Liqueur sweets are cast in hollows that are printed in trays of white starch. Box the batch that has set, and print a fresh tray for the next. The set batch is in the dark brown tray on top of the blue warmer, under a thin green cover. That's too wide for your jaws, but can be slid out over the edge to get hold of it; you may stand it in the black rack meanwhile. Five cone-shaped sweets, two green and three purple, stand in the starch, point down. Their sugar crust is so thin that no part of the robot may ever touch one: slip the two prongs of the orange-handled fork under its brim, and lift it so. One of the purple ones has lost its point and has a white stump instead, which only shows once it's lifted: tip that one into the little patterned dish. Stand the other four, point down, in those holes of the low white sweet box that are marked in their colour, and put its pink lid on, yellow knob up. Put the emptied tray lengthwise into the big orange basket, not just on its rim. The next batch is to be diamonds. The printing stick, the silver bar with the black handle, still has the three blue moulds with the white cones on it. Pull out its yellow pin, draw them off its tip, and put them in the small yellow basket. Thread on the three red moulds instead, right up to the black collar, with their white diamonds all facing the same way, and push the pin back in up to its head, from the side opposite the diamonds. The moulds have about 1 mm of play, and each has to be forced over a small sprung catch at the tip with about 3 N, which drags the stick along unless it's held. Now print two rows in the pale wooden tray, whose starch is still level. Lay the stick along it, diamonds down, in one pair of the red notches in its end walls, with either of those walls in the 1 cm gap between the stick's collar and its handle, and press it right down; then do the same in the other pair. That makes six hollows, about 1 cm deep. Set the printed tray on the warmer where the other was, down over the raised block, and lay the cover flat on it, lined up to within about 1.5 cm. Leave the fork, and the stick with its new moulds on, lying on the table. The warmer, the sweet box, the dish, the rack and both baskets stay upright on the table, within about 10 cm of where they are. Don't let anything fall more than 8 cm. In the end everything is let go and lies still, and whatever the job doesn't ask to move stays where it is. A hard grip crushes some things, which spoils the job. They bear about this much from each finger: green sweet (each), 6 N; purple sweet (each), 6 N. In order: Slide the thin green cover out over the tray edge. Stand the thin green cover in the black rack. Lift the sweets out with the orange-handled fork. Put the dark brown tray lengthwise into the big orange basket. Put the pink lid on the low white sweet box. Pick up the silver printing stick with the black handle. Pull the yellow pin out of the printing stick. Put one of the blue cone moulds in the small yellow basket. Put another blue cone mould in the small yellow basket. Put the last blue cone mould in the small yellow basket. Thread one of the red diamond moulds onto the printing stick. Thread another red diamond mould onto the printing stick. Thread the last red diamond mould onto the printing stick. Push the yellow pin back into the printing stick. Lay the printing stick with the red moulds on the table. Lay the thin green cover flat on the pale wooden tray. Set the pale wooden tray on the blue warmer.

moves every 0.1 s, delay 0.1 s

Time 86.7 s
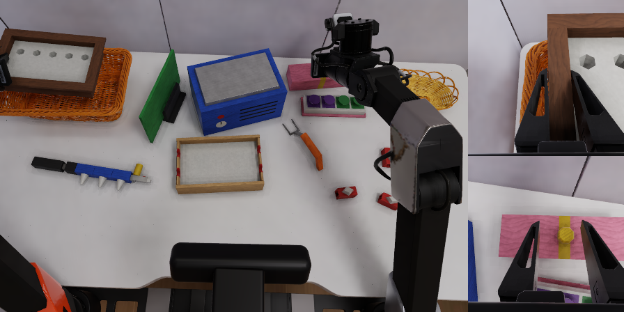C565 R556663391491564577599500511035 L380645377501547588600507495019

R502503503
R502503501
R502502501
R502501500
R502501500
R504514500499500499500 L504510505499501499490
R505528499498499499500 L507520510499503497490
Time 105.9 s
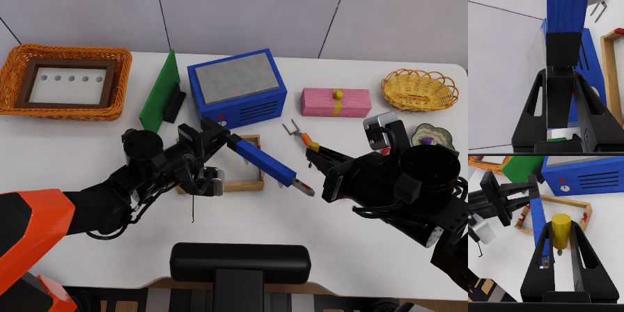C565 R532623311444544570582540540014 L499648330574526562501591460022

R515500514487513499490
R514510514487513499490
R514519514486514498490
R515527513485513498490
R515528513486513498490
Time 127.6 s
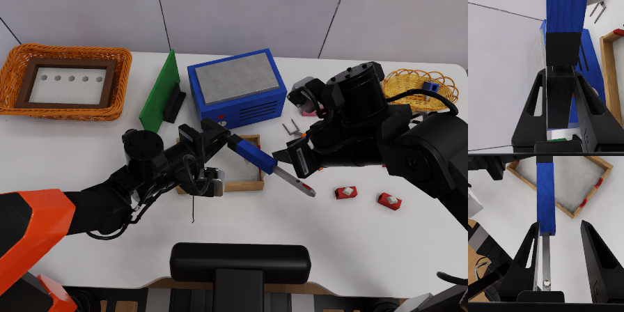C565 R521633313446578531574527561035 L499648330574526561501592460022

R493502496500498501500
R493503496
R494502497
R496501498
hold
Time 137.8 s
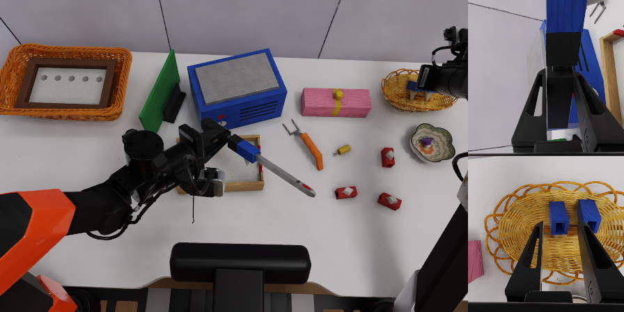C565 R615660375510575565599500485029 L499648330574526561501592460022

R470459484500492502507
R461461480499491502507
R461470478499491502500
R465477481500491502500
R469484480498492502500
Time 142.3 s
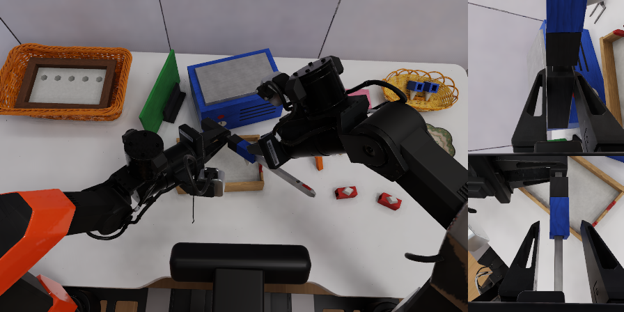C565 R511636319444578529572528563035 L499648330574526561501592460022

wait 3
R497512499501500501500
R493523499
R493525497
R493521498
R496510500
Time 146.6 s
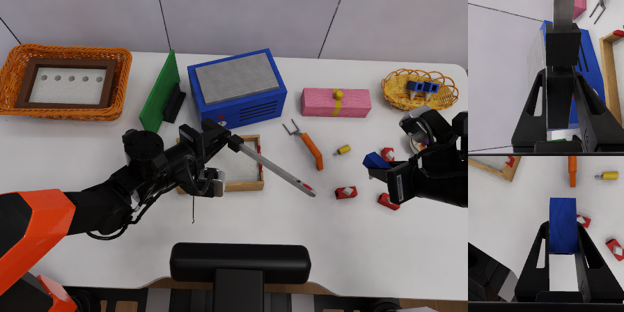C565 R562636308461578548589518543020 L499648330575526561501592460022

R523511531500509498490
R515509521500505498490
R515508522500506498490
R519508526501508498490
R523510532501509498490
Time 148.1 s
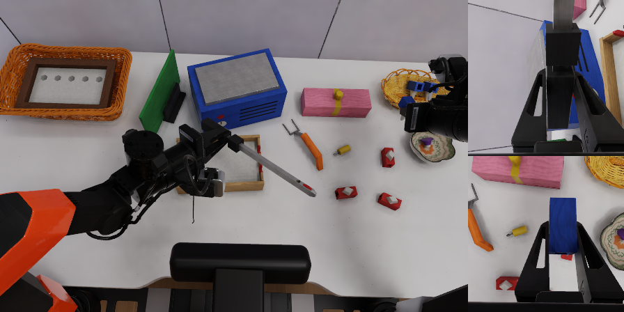C565 R588646343488577563599507510020 L499648330575526561501592460022

R519510527501508498490
R523512532501508498490
R516511521500505499490
R513512522500505499490
R514513528500506498490
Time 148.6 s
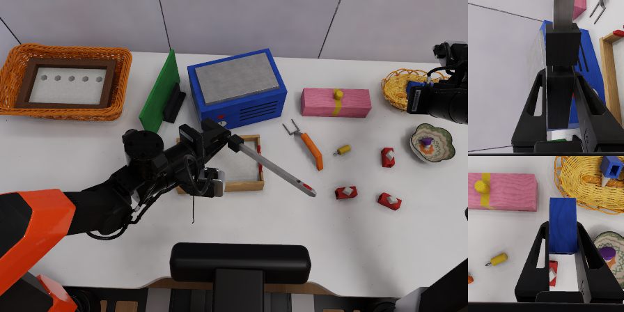C565 R596649354497576565600504500020 L499648330575526561501592460022

R516515534501506498490
R511514523500504499490
R510516523499504499490
R512515529500505499490
R512518534500505499490
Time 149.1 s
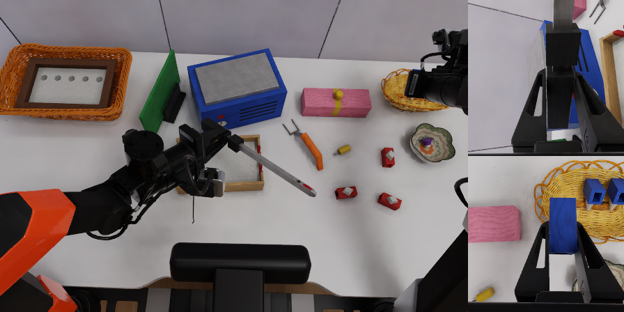C565 R602653366505574567600501491020 L499648330575526561501592460022

R510530528499504499490
R508538521499503499490
R505531510
R502527503
R501525500
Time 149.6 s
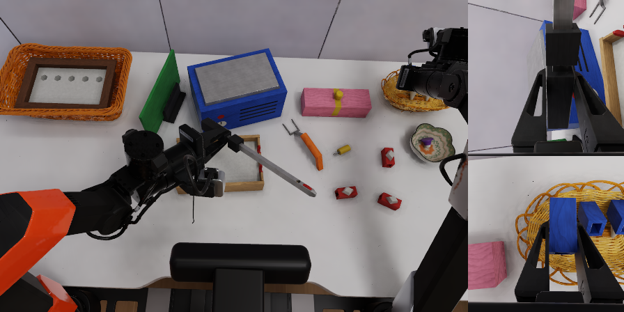C565 R606666377509574567599500486020 L499648330575526561501592460022

R501524499
R501523498
R502514499
R501507499
R501502500499501500514
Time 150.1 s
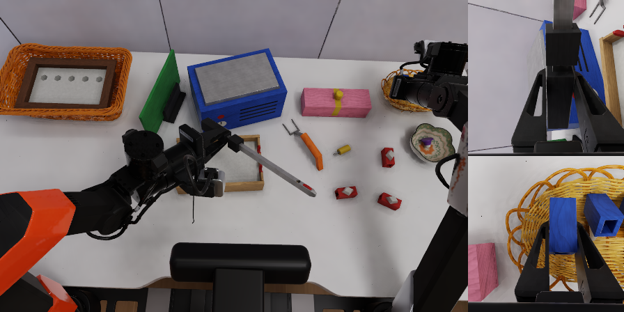C565 R606673377509574566599500486020 L499648330575526561501592460022

R501501500500501500510
R501501500500500500507
hold
hold
hold
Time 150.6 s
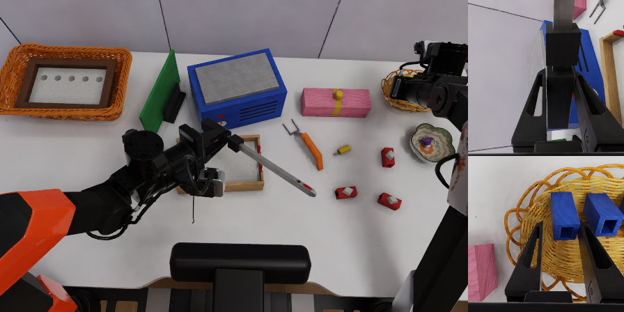C565 R606673377510574566599500485029 L499648330575526561501592460022

R501487500
R502474499
R502462500
R501457500
R501464500
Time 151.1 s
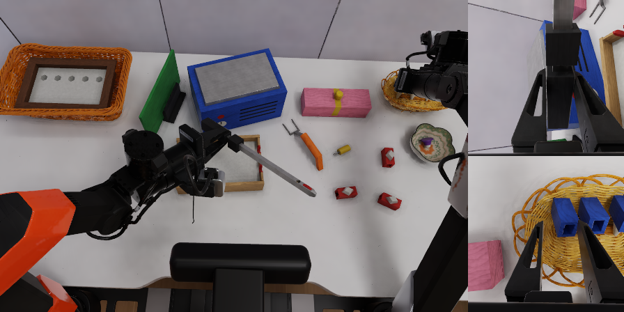C565 R606662376510575565599500485029 L499648330575526561501592460022

R498477486502500499508 L496501504
R495486472501499499508 L493503508
R496491475500499500505 L494503506
R495492475502500500506 L496504503
R493499470502500500505 L497504503
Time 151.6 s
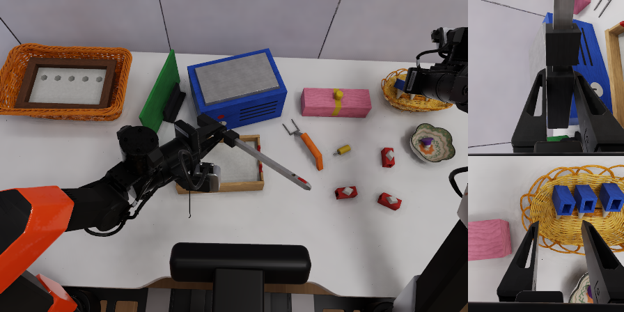C565 R605656368510574566599499486038 L497648332574526562502592460022

R491505461 L495504504
R494499473502499500500 L497504503
R494500474 L497504503
R493505470 L496504503
R491510462501500500500 L494504504
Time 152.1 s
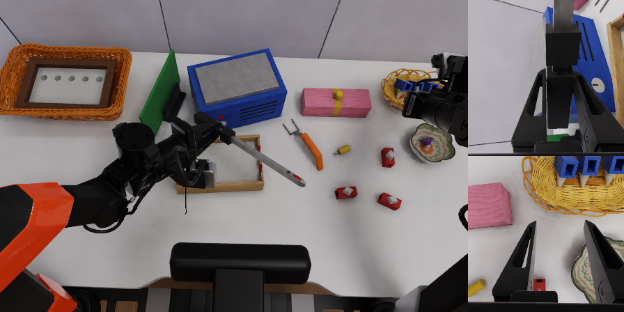C565 R602659355510574567599500486041 L495649335574526562502592460022

R493504476 L497503502
R491508479503499500500 L499502501
R490513480504498499500 L501502499
R489519476 L501502499
R491514481502499500500
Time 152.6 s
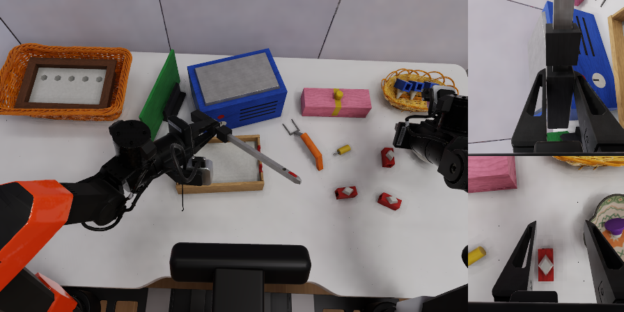C565 R597666343509572569599500488041 L493650336574526562502592460022

R494508489
R495507490
R495507492
R495507491501499500500
R496506493
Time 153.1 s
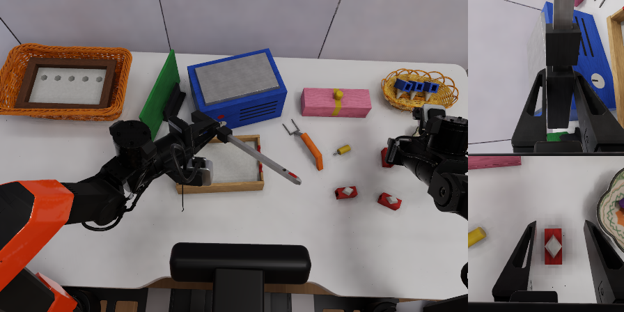C565 R595671337508571570599500488041 L494650336574526562501592460022

R497505494
R496504495
R496504495501499500500
R497504494
R498503496
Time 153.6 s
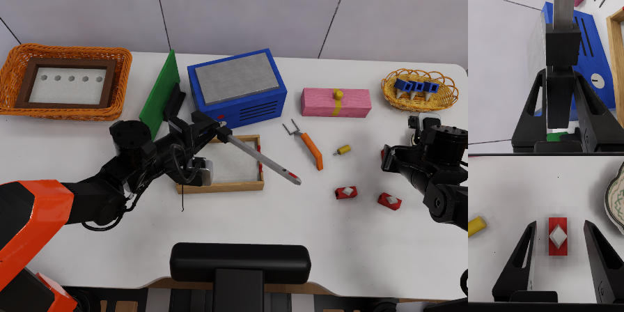C565 R593673334508570571599500489041 L494650336574526562501592460022

R498501498
hold
hold
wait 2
R500508500
R501515499
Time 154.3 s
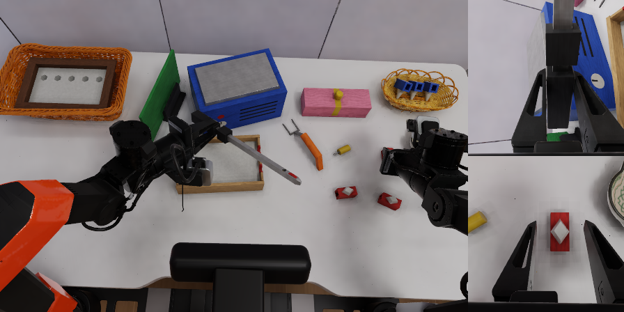C565 R593674334508569572599500490041 L494650336574526562501592460022

R501520497498499500500
R502519497
R502513499
R501511499
R501510500
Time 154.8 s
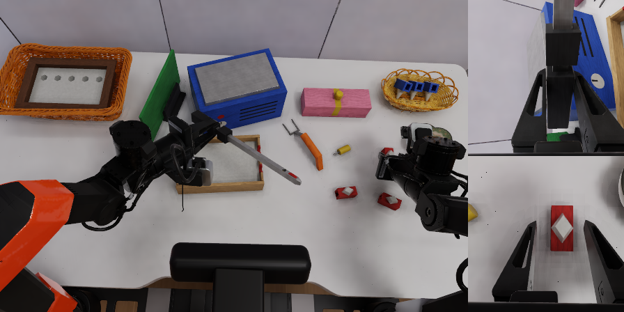C565 R593680333507569572600500491041 L494650336574526562501592460022

R500510499
R500510499
R500510499
R500508499
R500506499
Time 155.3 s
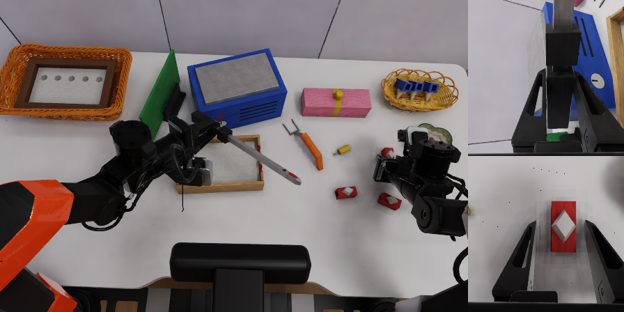C565 R593683333507569572600500491041 L494650336574526562501592460022

R501503500
R501502500500500501460
R501501500500500501460
R500501500499500500474
R501501500499500500481
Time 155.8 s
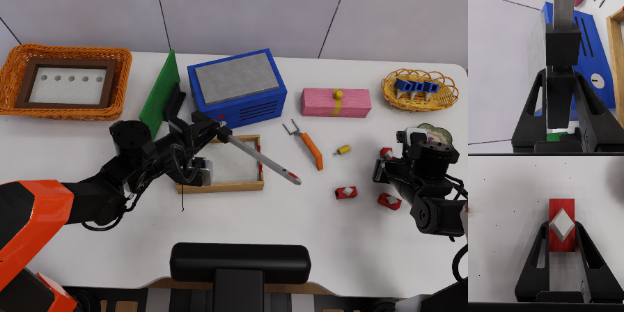C565 R592684333506569572600500491020 L494650336574526562501592460022

R500501500500500500481
R501501500500500500481
hold
hold
hold
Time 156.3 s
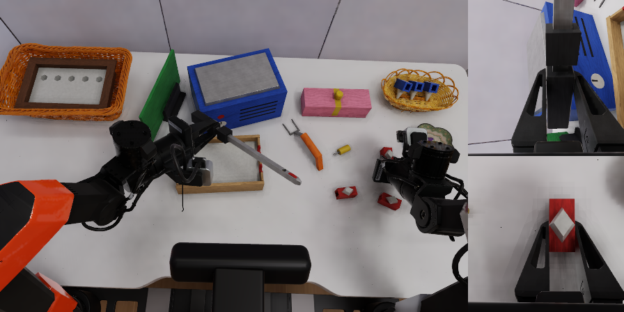C565 R593684334506569572600500491020 L494650336574526562501592460022

hold
R498489498499499500490 L503498497
R496478496499498500490 L506496494
R489470489499495501490 L507496493
R482466486500492502490 L506494494
R482469484500491502490 L505494496
R480470482500490501490 L503495498
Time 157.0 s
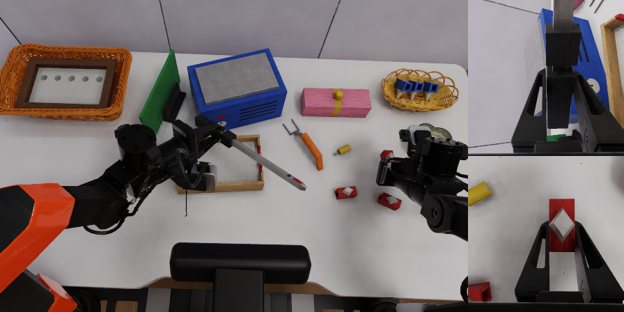C565 R589677328500574567600502498020 L496650333574527561500591459022

R478472479499490501490 L501496499
R475472478499489502490 L500496500
R484480487500493502490 L500497500
R485480487500493502490 L500497500
R481479481498491502490 L500497500
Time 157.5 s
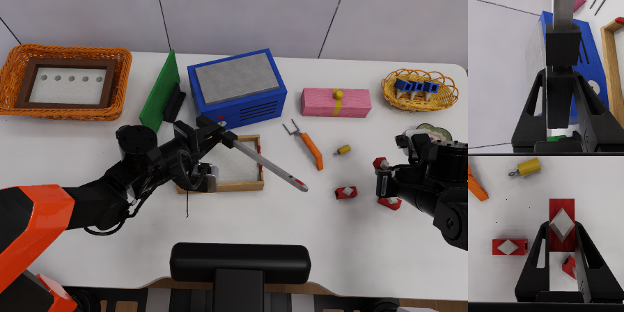C565 R580668319488578562599505512020 L496650333574527561500591459022

R477475477498489502490 L501497500
R485481487500493501490 L501498500
R484481487500493501490
R480480480498491502490
R476476476497489503490
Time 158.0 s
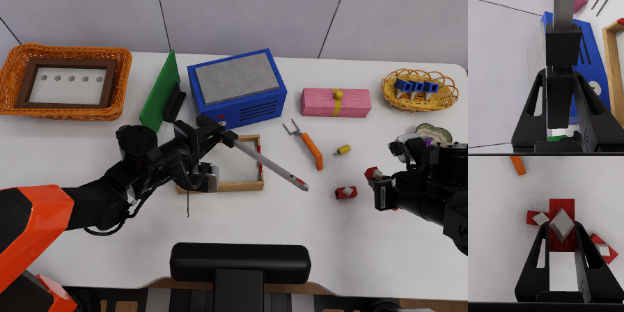C565 R571660310478581555596509525020 L496649333574526561501592460022

R485482486499493501490
R485482487500493501490
R480481480498491502490
R477477476497489503490
R485483485499493502490
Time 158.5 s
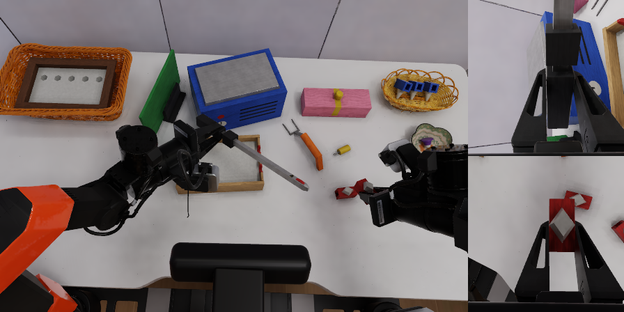C565 R562652301468583545591514538020 L496649333574526561501592460022

R484484487499493502490
R478481483496490502490
R475478481496489503490
R473478487496489503490
R473480492496489502490
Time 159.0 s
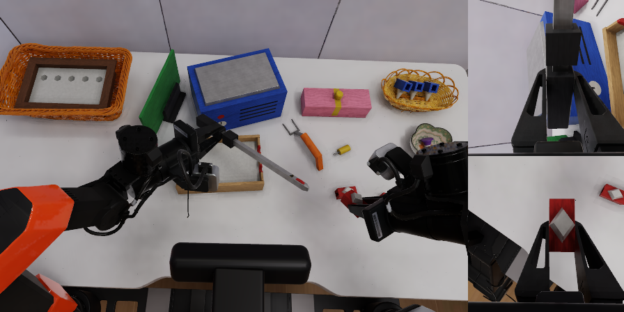C565 R552644293459584535584520550020 L496649333574526561501592460022

R476482496497491502490
R480486497497493502490
R487491498498495501490
R489493498499495501490
R489493497499496501490
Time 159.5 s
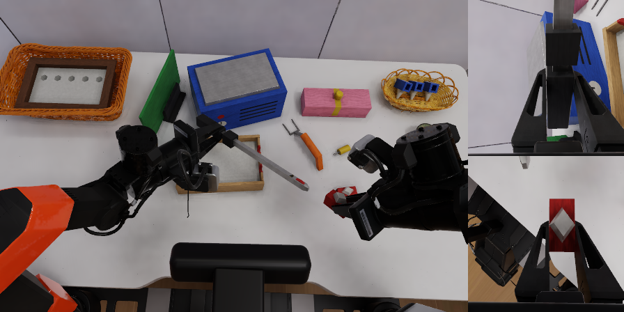C565 R543637291453585525577525559020 L496649333574526561501592460022

R490493498499496501490
R491494498499497501490
R492494498499497501490
R492494498499497501490
R493494499499497501490
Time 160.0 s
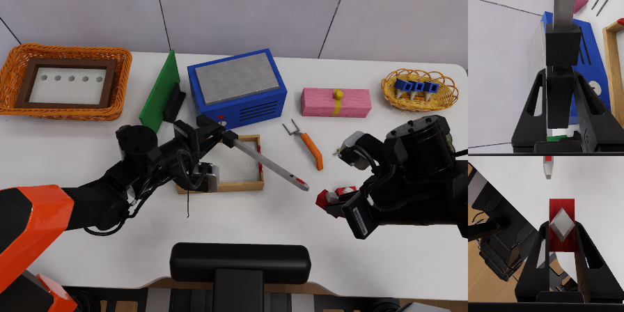C565 R540635290451585521574527562020 L496649333574526561501592460022

R494495498
R496497499
R498498499
R499499499
R499499498
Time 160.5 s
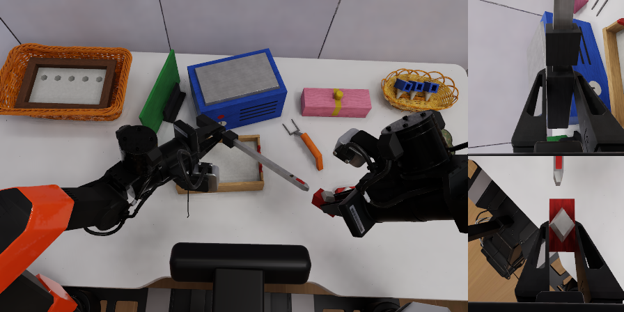C565 R538633290450585519572528563020 L496649333574526561501592460022

R499499498
R499498499
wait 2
L500503500
L501506499
L501508498
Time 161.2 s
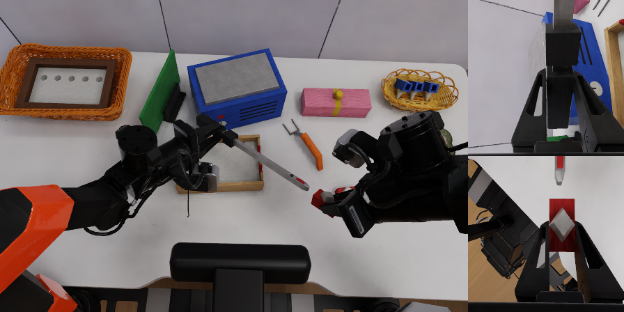C565 R538633290450585519572528563020 L496648333574525562502592461022

L503507496
L504503495
L504501496
L502501498
hold
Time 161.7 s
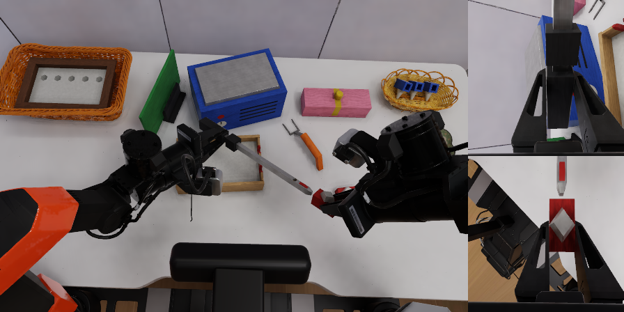C565 R538633290450585519572528563020 L498650331574526562501592460022

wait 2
L500500498
L501500497
L503499496
L504499496
L504499496
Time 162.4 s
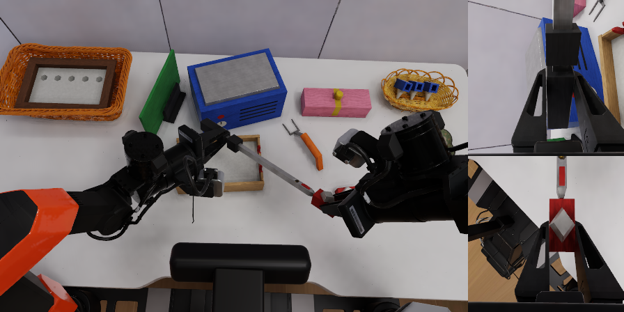C565 R538633290450585519572528563020 L499649330574526562501592460022

L504498497
L505498496
L503498497
L502499498
hold
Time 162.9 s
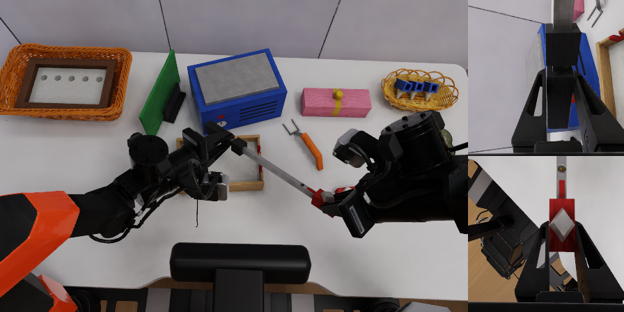C565 R538633290450585519572528563020 L500649329574526561501592460022

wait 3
R497502503
R494503506
R492504507501501501490
R491505508
R489505509
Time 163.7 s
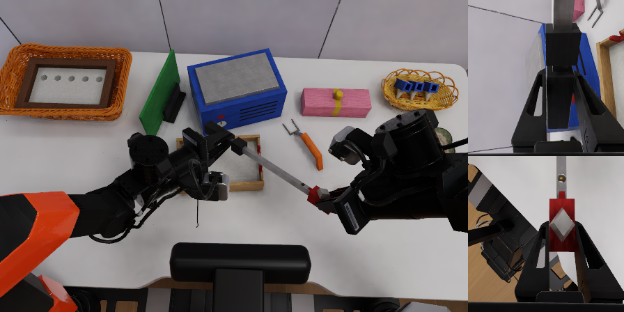C565 R536634292450584520573528563020 L501649329574526562501591460022

R486505512
R484507513
R484507514
R484507514
R483507515
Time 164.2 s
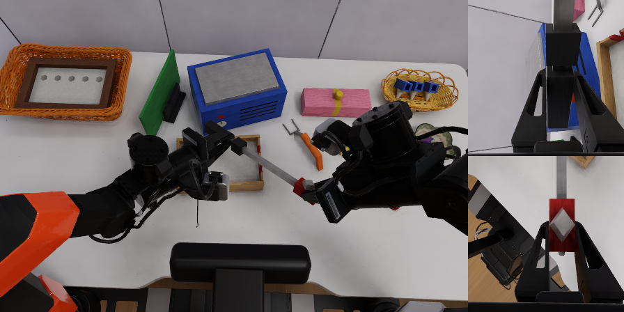C565 R531636297450584521573528563020 L500649329574526562501592460022

R479509519
R475511522
R473512523
R474513523
R473513523
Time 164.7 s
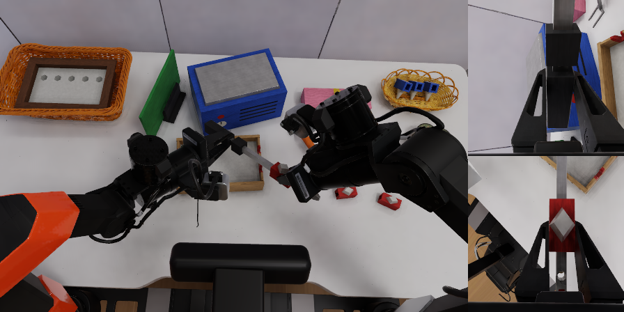C565 R521640306450584521573528563020 L501648329574526562502592460022

R473513523
R476512520
R480510517
R485508512
R489507508
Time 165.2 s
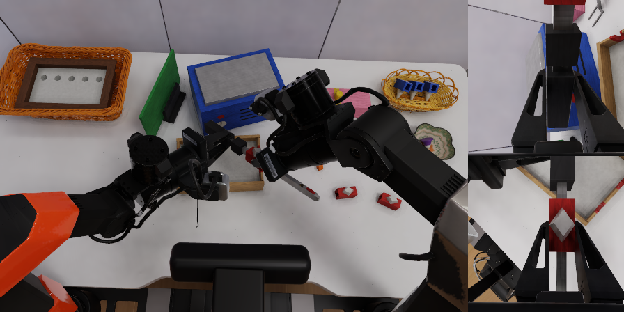C565 R511644315450584521573528563020 L500649329574526562501591460022

R493505504
R496502502
R498501501500500500515
R498501500500500500515
R498501500500500500512
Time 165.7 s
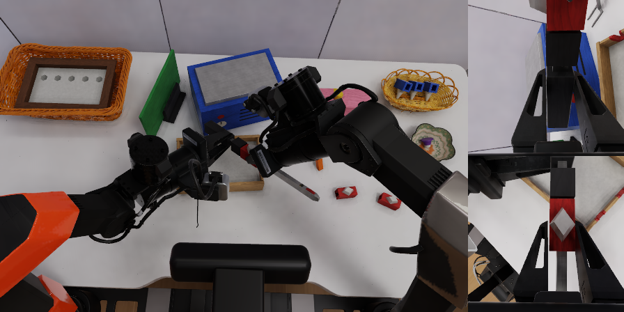C565 R510645316450584521573528563026 L500649329574526562501591460022

hold
hold
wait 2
R503489503503501503500
R506477505506502506500
R515471505509499508500 L494501505
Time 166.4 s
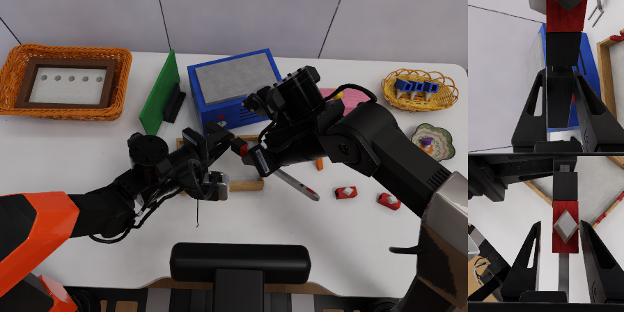C565 R509644317448583522572528563033 L501649329574526562501592460022

R523470504510496508500 L489503510
R533482500508491505508 L485504515
R538491496507486503508 L485504514
R527497497504492501505 L490503509
R525507498503493500500 L491502509
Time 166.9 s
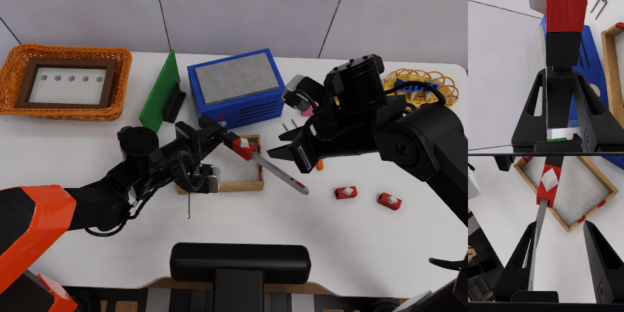C565 R521635317437574524558524578041 L497649332575526561501592460022

R528515496505487500500 L490502510
R528516499503492500500 L490502510
R525518499503492501500 L495501506
R525522498504489501500 L498499503
R529526498502491500500 L498499502
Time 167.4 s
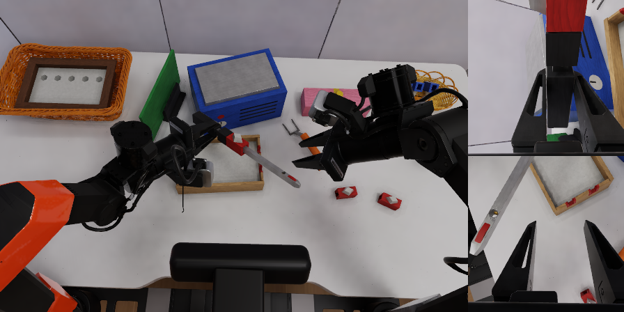C565 R532642316432572516540517590041 L494650335575526561501591459022

R528526497502490500500 L498499502
R528528496502489500500 L498499502
R527528496501491500500 L498499502
R527528496500491500500 L499499502
R528528496501489500500
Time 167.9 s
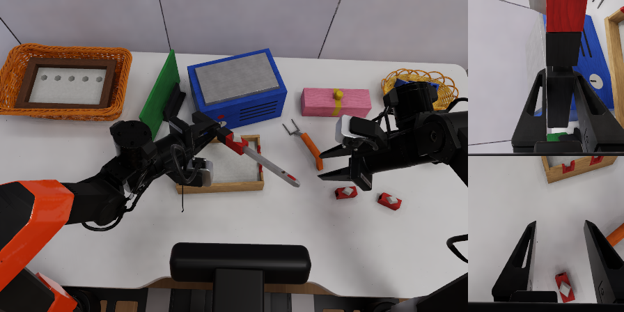C565 R544654314429570508519508598041 L494650335575526561501591459022

R527527497501490501500
R525527497500491501500
R523525497500491500500
R520522497499493500500
R517518497499495500500
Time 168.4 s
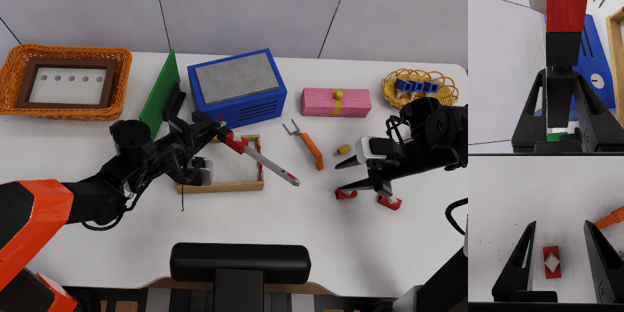C565 R556665313428570498499502600041 L494650336574526561501591460022

R511512498499497500500
R509509498499497500500
R509508498500497500500
R509508498499498500500
R508507498499498500500
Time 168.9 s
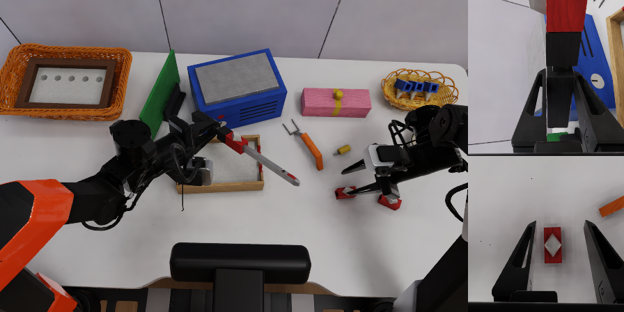C565 R561671312429570494491500600041 L494650336574526561501591460022

R507506498500498500500
R507506499500498500500
R507506499500498500500
R506505499499498501500
R503502499
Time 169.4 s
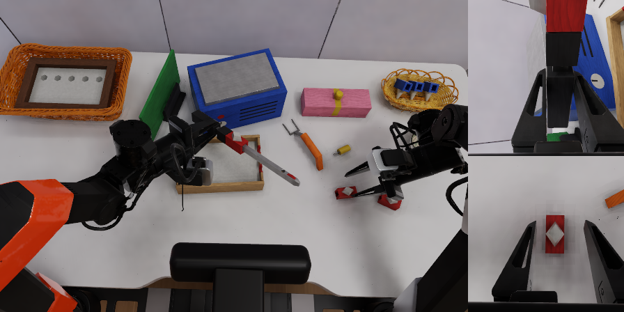C565 R564674312429570491487499599041 L494650336574526561501591460022

hold
hold
hold
R501508498
R501515498500501499500
R501518498
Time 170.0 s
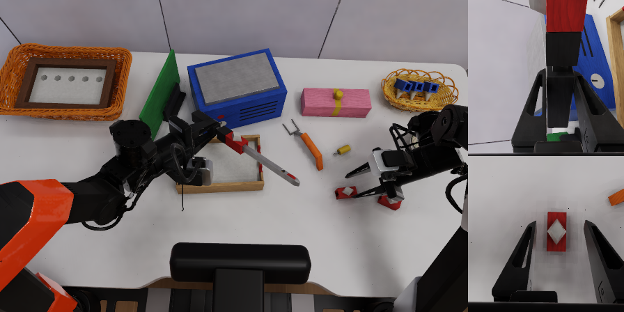C565 R564675311429570491486499599041 L494650336574526561501591460022

R501514498
R501510498
R501508499
R501508500
R500509500
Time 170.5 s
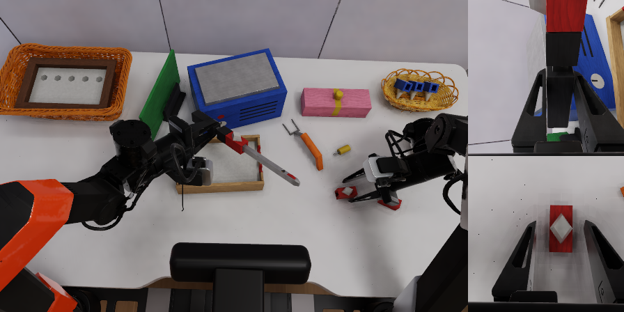C565 R565681311429570491487499599041 L494650336574526561501591460022

R500509499
R500509499
R500506499
R500503499
hold
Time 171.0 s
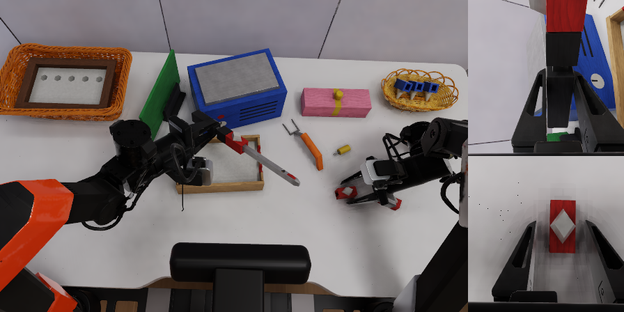C565 R565684311429570491487499599041 L494650336574526561501591460022

R500501500500500500460
R500501500500500500460
R500501500500500500473
R500501500500500500481
R500500500500500500481
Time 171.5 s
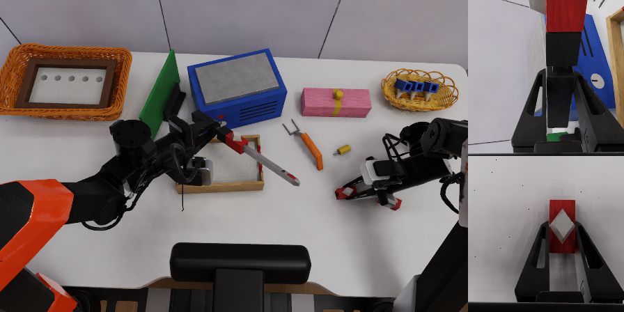C565 R565684311429570491487499599020 L494650336574526561501591460022

R500500500500500500481
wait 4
R499489499500501500490 L503499496
R498478498 L506497493
R494468492498506499490 L508496491
R491465488497511497490 L508495491
R492474489499507498490 L506495494
R490474486499508498490 L503497497
